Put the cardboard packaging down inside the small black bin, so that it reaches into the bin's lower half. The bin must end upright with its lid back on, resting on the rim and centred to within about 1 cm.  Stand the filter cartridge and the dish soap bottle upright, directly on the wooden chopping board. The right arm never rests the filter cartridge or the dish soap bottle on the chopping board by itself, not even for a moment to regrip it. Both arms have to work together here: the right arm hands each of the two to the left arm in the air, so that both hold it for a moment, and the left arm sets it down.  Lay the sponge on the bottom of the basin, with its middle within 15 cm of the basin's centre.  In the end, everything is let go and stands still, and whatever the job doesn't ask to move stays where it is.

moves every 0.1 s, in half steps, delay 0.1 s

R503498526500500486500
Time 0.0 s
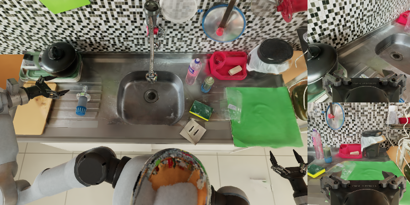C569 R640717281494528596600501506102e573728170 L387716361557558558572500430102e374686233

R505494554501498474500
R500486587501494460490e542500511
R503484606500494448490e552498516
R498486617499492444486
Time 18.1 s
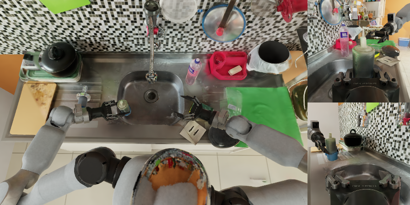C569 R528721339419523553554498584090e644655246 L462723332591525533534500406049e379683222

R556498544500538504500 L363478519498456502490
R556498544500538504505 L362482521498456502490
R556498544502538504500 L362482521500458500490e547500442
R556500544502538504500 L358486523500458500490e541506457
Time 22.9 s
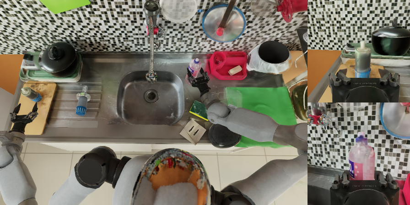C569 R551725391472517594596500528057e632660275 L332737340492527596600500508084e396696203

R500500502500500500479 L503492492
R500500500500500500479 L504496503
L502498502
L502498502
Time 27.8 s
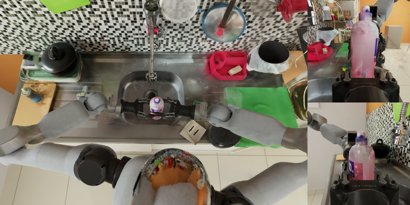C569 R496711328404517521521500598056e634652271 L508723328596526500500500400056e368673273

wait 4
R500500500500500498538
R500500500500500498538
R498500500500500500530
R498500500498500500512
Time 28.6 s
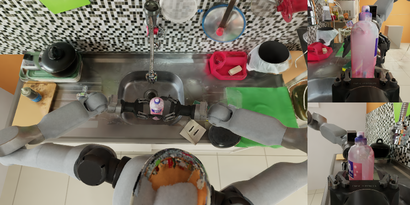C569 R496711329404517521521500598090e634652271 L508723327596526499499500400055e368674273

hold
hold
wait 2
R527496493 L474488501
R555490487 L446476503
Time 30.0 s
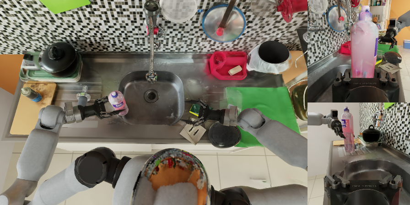C569 R535720326409533527529502596092e644651240 L457710332589526538540500408055e383684215

R586540510494510485506 L363480515500458502490
R586542510494512485506 L362482511500458500490
R586540508496510484505 L360488505500458500490
R585540506494510485500 L359488503500458500490
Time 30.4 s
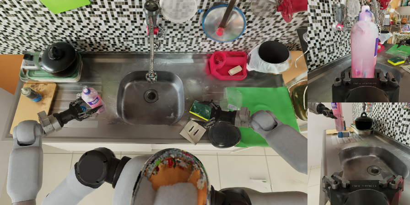C569 R552728327416544531535501594098e645651232 L429706334573526563565500424055e394683200

R586540510494510485500 L359490499500460500490
R586540508494510485500 L359492497500460500490
R588542507494510485500 L356496491498460500490
R588540507496510484500 L357498487498462500490
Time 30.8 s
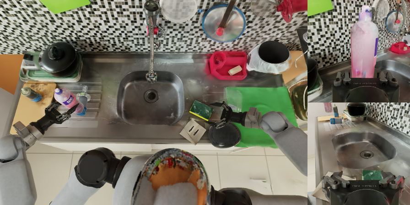C569 R568736328423554534541501591098e645652227 L401705333553526581584500445055e402682193

R581538506496510486500e502512482 L355500485500462500490e523510487
R573534505495510489500 L357502481500462500490e519512490
R541520503497506494500 L359504481502462500490
R514508502 L359508483502462500490
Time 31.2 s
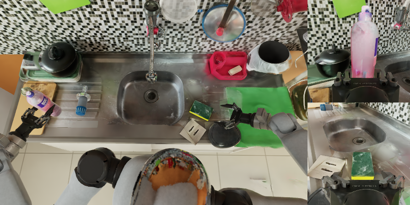C569 R582742330430561536546500589098e645653225 L372705330530527592595500469055e405684190

R502504498 L374520489500468500490
L391530495500474500490
L406548505500478500490
L417562510500482500490
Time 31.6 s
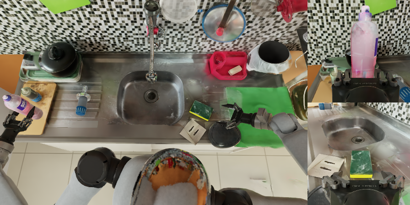C569 R582742329430561536546500589098e645653225 L351710328512527596599500488055e405686192

L429568515502486498490
L437568516502488498490
L455554512500492500490
L471536508500494500490
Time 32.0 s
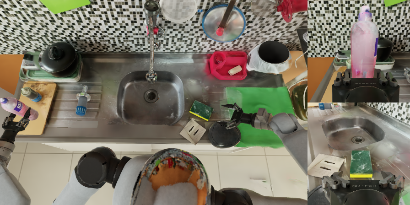C569 R582743329430561536546500589098e645653225 L337725331503527596600500497055e402693197

L481528506
L489528505
L492526503
L494528503
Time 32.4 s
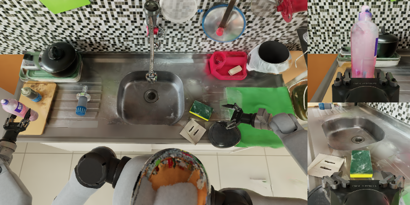C569 R582743329430561536546500589098e645653225 L334731331501526596600500499055e401696199

L497516504
L498504504
L498498504
L498498504
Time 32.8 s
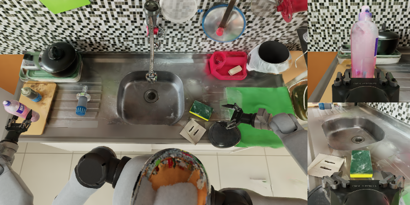C569 R582743329430561536546500589098e645653225 L334733331501527596600500499055e401697200

L498498504
hold
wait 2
R483514510 L500500500500498500539
R466530518 L500500500500498500539
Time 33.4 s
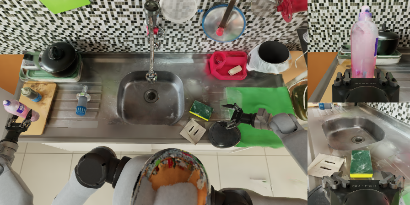C569 R582743330430561537546500589098e645653226 L334733332501526596600500499059e400697200

R446542523 L504500500500500500531
R439548528 L502500498500500500512
R439546526
R446542523
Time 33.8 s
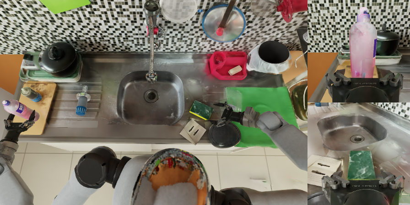C569 R572752335430561537546500589098e645653237 L334733332501526597600500499093e401697200

R460532519 L499490474
R468524516 L500480448
R483510512500500500460 L495474424
R493500505500500500460 L498468420
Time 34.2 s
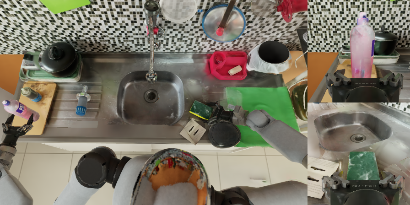C569 R564759338430561536546500589089e644655247 L334729323501526597600500499093e404694196

R499496506500500500462 L497470426
R498498504500500500479 L498472434
R500498504500500500484 L498484464
R500498504500500500484 L495496489e499484494
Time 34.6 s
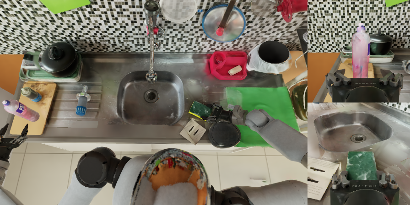C569 R564759338430561536546500589067e643655247 L334724310500526597600500500093e409690190

R498498504500500500484 Le496488498
hold
hold
hold
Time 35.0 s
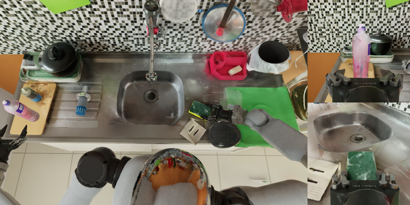C569 R564759339430561536546500589067e643655247 L334724310501526597600500499093e409689190

R500470500502500502490
R498440500503502506490
R469432514505506507490
R442444521505508505490
R400468526502510504490
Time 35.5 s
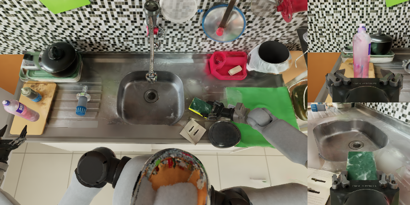C569 R559748341430558541550500586067e643653247 L334724310501526597600500499093e409689190

R377490533502512502490
R360502527500512502490
R360506529498514500490
R368520524498508498490
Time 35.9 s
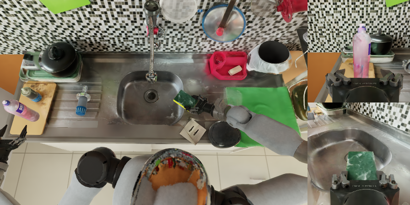C569 R535747351436558550562499579067e638655261 L334724310501526597600500499093e409689190

R376534521498504496490e447540607
R401564516493500493490e440542600
R417580512491494491490
R439592511491492489490
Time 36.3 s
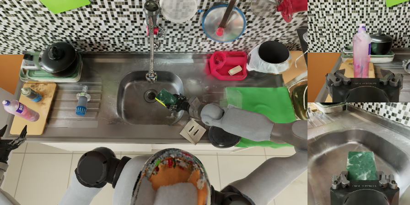C569 R513759354439563548562500579067e627661282 L334724310501526597600500499093e409689190

R449594510491492489490
R465578508493494489490e435512562
R474560505495494493490e444498549
R489544505497496494490
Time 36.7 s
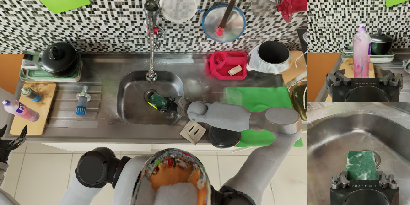C569 R504774356441569541557500582067e615667294 L334724310501526597600500499093e409689190

R497538504
R498536500
R498536498e476504517
R502522500e482494514
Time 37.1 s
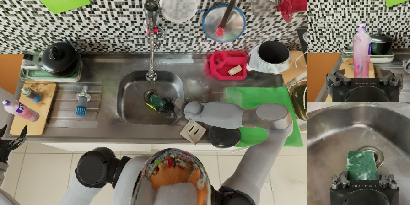C569 R503781356441570540557501582067e611668298 L334724310501526597600500499093e409689190

R504510500
R504502502
R504502500
R504502500
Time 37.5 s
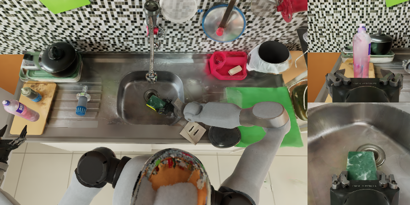C569 R503782356441570540557500582067e609668299 L334724310501526597600500499093e409689190

R504502500
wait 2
R502500500500498498530
R502500500500498498530
R498500500500500500523
R498500500500500500507
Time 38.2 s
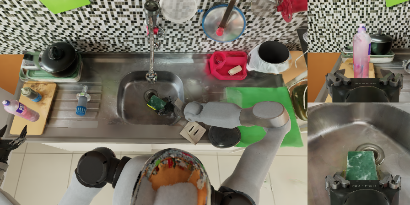C569 R504782356442571540557500582095e609667299 L334724310501526597600500499093e409689190

hold
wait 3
R513476490
R526452481
R541428475502494498500
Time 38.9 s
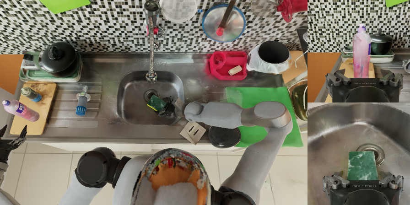C569 R505779355442571540556500583095e610664298 L334724310501526597600500499093e409689190

R546418466501488494500
R546412464505478487500
R542412463508468485500
R542414465509458479500
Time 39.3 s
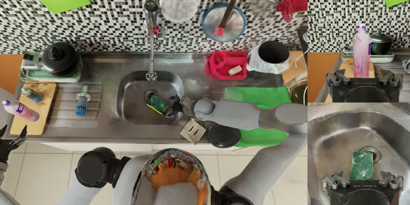C569 R515761347441574532542494591095e617645289 L334724310501526597600500499093e409689190

R546418464511452474500
R543426469513450474500
R541440469511450476500
R537458471511448478500e489446475
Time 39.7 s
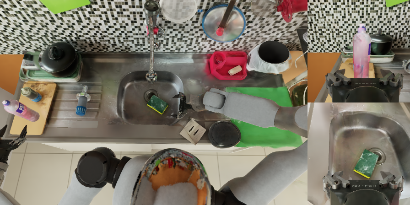C569 R522748340446582519508483598095e617629283 L334724310501526597600500499093e409689190

R537470475513448478500e488458481
R536478478512448480500
R536484478512448480500
R536492478512448480500
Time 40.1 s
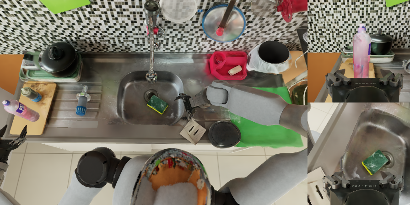C569 R531742332455589504461476589095e613619279 L334724310501526597600500499093e409689190

R533496476512446480500
R533504476512446480500
R533508476512448480500e494494501
R533510474510446483500e498500500
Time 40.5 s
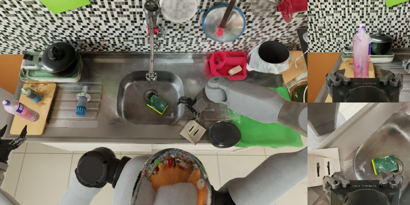C569 R539743328470595498426478564095e609614280 L334724310501526597600500499093e409689190

R525510473510446485500
R527512475510446483500
R527512471510444483500
R527514473510446483505e506508501
